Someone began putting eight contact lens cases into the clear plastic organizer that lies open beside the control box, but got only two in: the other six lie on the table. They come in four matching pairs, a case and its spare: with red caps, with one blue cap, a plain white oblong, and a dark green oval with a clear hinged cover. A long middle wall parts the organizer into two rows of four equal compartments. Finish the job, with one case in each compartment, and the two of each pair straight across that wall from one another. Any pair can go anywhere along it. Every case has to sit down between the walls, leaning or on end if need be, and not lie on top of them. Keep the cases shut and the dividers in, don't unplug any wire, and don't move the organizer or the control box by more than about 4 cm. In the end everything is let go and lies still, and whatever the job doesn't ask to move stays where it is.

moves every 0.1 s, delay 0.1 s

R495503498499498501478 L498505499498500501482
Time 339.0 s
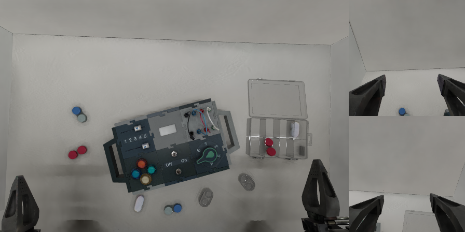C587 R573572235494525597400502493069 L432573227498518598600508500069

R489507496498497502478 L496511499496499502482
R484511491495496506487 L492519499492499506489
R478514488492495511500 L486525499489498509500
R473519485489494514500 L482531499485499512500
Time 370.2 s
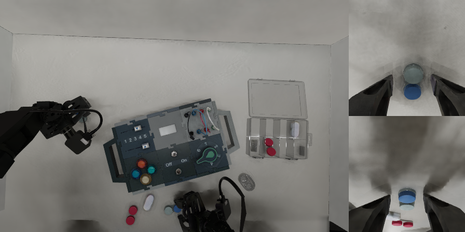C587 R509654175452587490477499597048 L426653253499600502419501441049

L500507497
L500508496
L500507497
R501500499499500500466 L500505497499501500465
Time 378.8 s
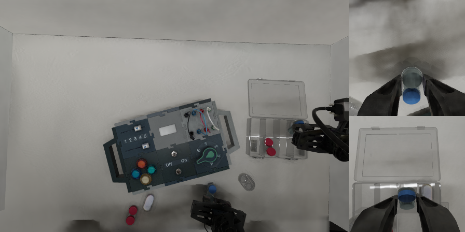C587 R598632248500594534400499503026 L535649187499600501403499525026

hold
L501498500
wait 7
R500508498 L499508500
R501515497 L500514500
R500524494 L499520500
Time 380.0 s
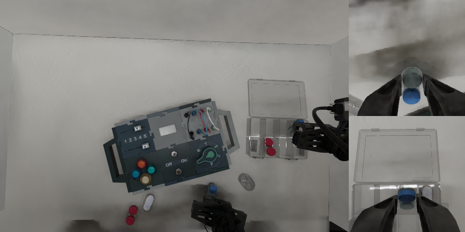C587 R598633249500594535400499503026 L536649188500600501403500526026

R499528491 L497524499
R499529490 L497520499
R500528489 L497514498
R500519491 L496510499
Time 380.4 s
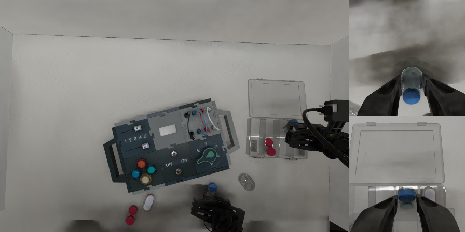C587 R598640249500593536400499502026 L536653188501600501403501526026

R499511492 L497509498
R498506493 L497509499
R498506492 L497508499
R498506492498500500514 L497507499499500501515
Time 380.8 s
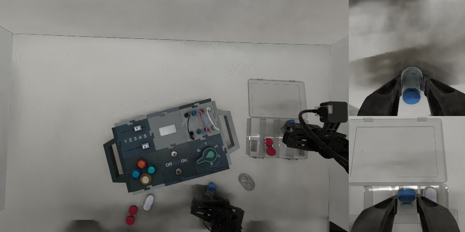C587 R598643249500593536400499503026 L536654188500600501403500526026

R498506493498500500509 L498503499499500500515
R498504494498500500505 L499502500500500500511
R499503496 L498502501
R499501498 L498501501
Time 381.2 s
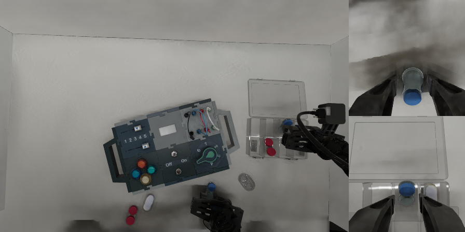C587 R598644247500594535400499503034 L536655187501600501403500526039

hold
L498501501
R499495500 L499494500
R500491500 L498488500500499501500
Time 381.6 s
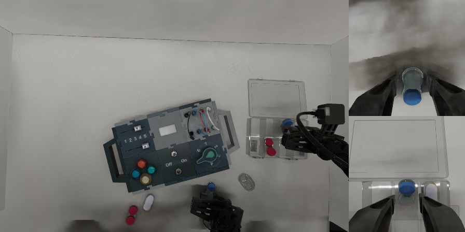C587 R598644246500594534400499503034 L536655187501600501403500526039

R498484495499497500500 L496483499500492500500
R496479491499494500500 L494480500500486499500
R493480481497491501500 L492478499500481498500
R490481475496489501500 L490479499501479498500
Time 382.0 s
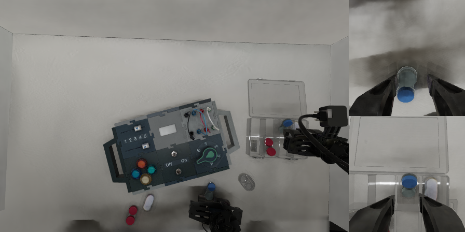C587 R597640243498595531400499498034 L534652187499600500401499515039

R486487468494488501500 L487481501501478498500
R485491465493487501500 L487482502501478498500
R489495475495491501500 L492486503501485498500
R487497476495491501521 L491487504500485499500
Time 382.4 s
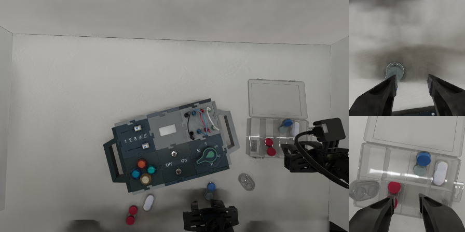C587 R593637233493597523401497484034 L529648185499600500400499490039

R483500470494489501521 L488487504500482499500
R485500477496490501513 L491488504501485498500
R484501476495489501500 L490488504501484498500
R481503472494488501500 L488487503501481498500
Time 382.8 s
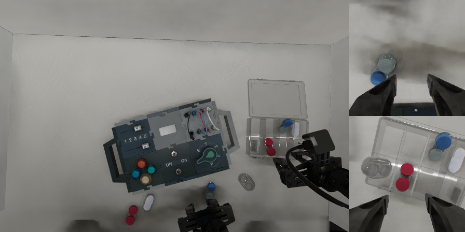C587 R588637224490598516404494474055 L525646185499600500404499472039

R484502478495491501500 L491488504500486499500
R482504477495489501500 L491488505501485498500
R479506473494487501500 L488488504501481499500
R482505480495490501500 L491490504500485499500
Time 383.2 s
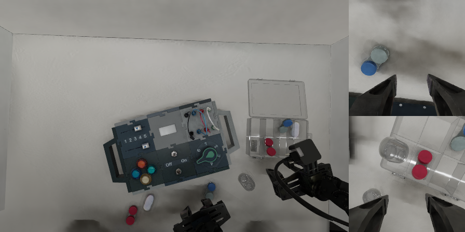C587 R583639215487599508407491463055 L521643185499600500411499454039

R480507480495489501500 L490490503500485498500
R477509476494488501500 L487489503501481498500
R471512473492486501500 L485486504501478498500
R471514476492486501500 L484487505501477499500
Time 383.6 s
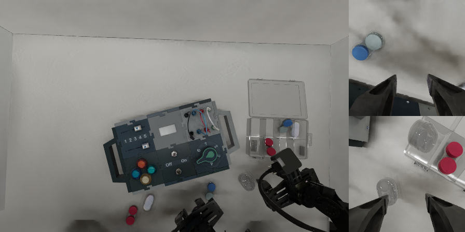C587 R575641207486599500413488452055 L517641185499600500423499437039

R475513482493488501500 L484487504501477499500
R478512486494490501500 L483488505501477499500
R487508492496494501500 L483488504501477499500
R493505495498497501500 L483489504500477499500
